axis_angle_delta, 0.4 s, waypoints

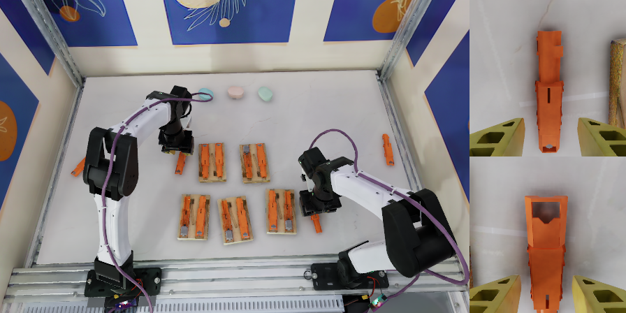R 185 -236 20, 1 -1 -100, 13 -99 1, 36. L 388 170 44, 2 -2 -100, -13 -99 1, 36. Camera -178 -4 954, 51 0 -86, -3 -100 -2

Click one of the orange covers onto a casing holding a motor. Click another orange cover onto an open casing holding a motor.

right position: 0.0 0.0 0.0; gripper: 3.6
left position: -0.6 0.2 -1.6; rotation: 0.76 0.61 -0.21 0.6; gripper: 3.6
